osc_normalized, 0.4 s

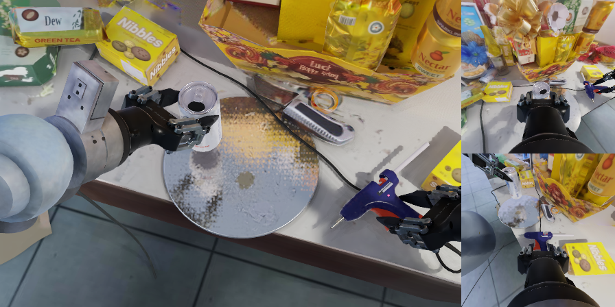R 438 -500 47, 31 47 -82, 84 -55 1, 47. L 482 -200 133, 71 -33 -62, -41 -91 0, 58. Camera 146 -347 710, 43 13 -89, 27 -96 -1

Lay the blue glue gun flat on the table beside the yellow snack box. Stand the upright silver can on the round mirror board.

[-0.004, -0.009, -0.066, 0.000, 0.000, 0.000, 0.29, -0.009, -0.053, -0.084, -0.005, -0.006, -0.014, 0.10]
